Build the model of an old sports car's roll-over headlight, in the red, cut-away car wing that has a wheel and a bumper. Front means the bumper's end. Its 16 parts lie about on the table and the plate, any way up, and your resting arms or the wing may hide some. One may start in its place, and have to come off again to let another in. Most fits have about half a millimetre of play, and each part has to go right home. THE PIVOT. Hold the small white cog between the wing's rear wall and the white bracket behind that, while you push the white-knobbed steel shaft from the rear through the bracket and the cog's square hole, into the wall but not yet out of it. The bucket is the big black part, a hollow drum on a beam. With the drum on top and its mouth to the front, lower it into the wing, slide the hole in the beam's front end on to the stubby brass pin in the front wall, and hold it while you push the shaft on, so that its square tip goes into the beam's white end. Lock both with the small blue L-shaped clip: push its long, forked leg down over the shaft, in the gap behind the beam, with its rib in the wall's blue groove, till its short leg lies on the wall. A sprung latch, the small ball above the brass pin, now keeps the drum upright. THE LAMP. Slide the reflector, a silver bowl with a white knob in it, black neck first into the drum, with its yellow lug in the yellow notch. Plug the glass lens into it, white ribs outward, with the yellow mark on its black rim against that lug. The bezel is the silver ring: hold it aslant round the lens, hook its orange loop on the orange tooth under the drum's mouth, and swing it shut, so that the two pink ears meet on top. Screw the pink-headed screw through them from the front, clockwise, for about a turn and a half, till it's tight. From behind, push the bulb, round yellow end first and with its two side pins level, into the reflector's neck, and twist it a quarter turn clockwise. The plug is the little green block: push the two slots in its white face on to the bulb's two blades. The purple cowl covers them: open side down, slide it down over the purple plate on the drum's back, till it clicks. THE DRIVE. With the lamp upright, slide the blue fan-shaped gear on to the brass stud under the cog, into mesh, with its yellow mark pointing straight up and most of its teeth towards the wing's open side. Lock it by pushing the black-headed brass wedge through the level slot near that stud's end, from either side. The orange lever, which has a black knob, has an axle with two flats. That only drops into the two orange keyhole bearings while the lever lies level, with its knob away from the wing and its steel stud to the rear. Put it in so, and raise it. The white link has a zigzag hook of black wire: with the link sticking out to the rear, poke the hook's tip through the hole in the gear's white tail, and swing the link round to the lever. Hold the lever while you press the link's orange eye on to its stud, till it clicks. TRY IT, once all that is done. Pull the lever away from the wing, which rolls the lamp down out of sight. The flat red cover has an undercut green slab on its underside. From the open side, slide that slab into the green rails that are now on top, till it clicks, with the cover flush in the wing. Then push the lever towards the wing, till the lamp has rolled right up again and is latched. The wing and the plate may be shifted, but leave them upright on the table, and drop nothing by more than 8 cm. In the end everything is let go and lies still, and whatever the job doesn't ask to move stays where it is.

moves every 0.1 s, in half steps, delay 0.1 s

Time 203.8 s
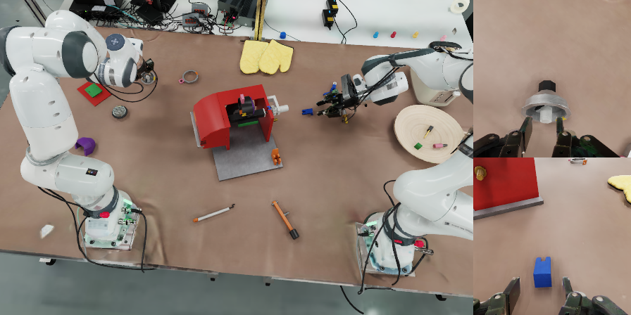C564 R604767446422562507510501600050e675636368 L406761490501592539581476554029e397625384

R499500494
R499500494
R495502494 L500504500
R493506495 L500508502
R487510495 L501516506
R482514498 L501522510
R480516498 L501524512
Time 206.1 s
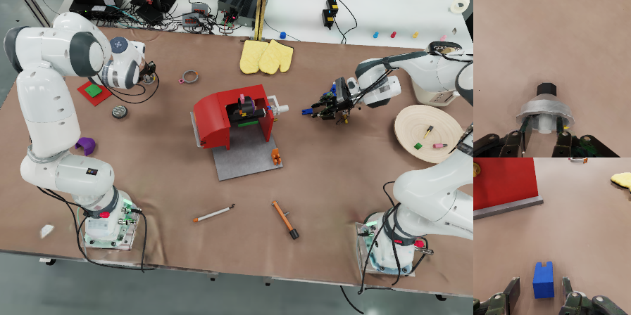C564 R599771446421561507511502599050e676640370 L406768493501592538581477554029e398629390

R498504502
R498504502
R498504502
R498504500
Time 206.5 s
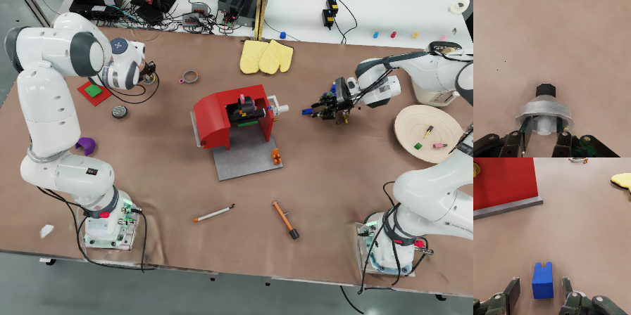C564 R598771446421561507510501599050e675640371 L406768493501592539581476554029e398630390

hold
hold
hold
hold
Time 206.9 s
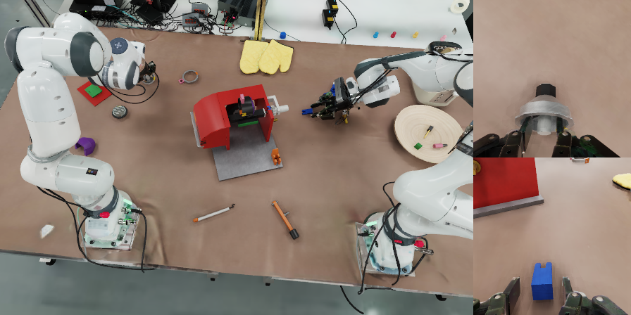C564 R598772446421562507509501600050e675641371 L406768493501592539581476554029e398630390

hold
hold
hold
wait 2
R500498500500500500460 L500498500500500500471
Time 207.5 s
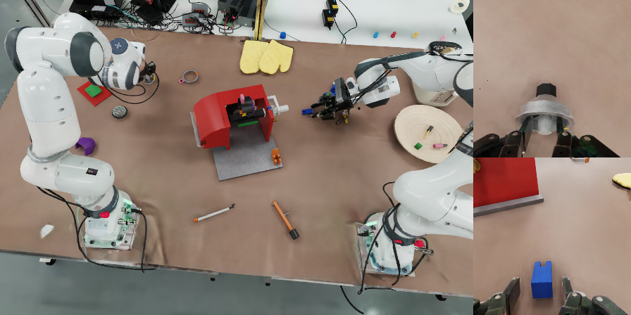C564 R598772446422562507509501600050e675641371 L406768493501592539581476554029e398630390

R500498500500500500460 L500498500500500500471
R502484500500500500460 L500482500500500500473
R502470498500500500465 L500468498500500500484
R508446497500500500476 L500442496500500500484
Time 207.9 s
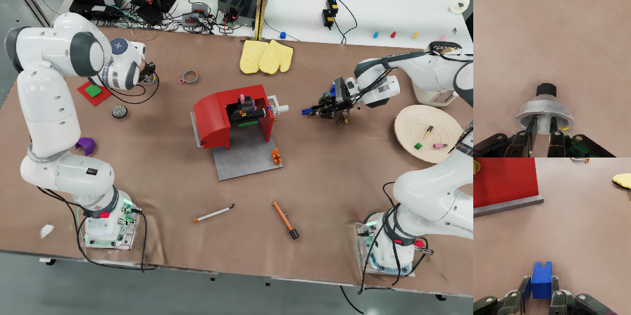C564 R598771447421561507509500600024e675640371 L406768493501592539581476554016e398629389

R514424495500500498476 L501416492500500500484
R519410492500500498476 L499406486
R523406488 L498404480
R520428482496502496490 L498428476
